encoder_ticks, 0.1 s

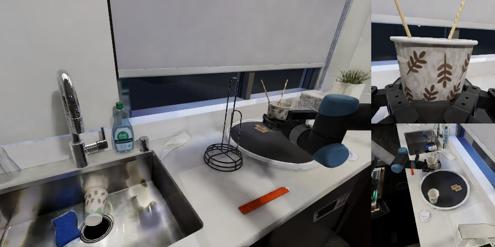R joints -199 -78 121 -42 86 180, 636 -59 187, 97 -26 0, -26 -97 0, 67. Camera 129 555 457, 84 -35 -41, -37 -93 3
-216,1155,3425,1565,3027,4093,67

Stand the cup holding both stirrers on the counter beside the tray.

-195,1158,3441,1551,3048,4097,67
